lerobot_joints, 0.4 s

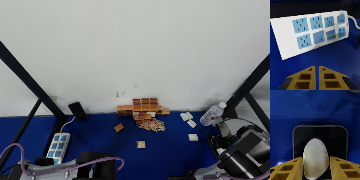R joints -56 97 55 -43 -19 -63, 209 -447 31, 33 10 -94, 14 -99 -6, 32. L joints 95 61 45 -61 31 5, 68 428 127, 49 24 -84, 87 -14 48, 0. Camera -45 29 794, 64 1 -76, 1 -100 0
{"right_j1.pos": -56.4, "right_j2.pos": 96.7, "right_j3.pos": 55.2, "right_j4.pos": -42.7, "right_j5.pos": -19.1, "right_j6.pos": -62.6, "right_grip.pos": 35, "left_j1.pos": 94.8, "left_j2.pos": 60.8, "left_j3.pos": 45.3, "left_j4.pos": -61.4, "left_j5.pos": 30.6, "left_j6.pos": 5.1, "left_grip.pos": 0}

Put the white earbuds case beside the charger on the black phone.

{"right_j1.pos": -56.1, "right_j2.pos": 98.7, "right_j3.pos": 57.0, "right_j4.pos": -42.7, "right_j5.pos": -18.8, "right_j6.pos": -62.3, "right_grip.pos": 29, "left_j1.pos": 94.8, "left_j2.pos": 60.8, "left_j3.pos": 45.3, "left_j4.pos": -61.4, "left_j5.pos": 30.6, "left_j6.pos": 5.1, "left_grip.pos": 0}
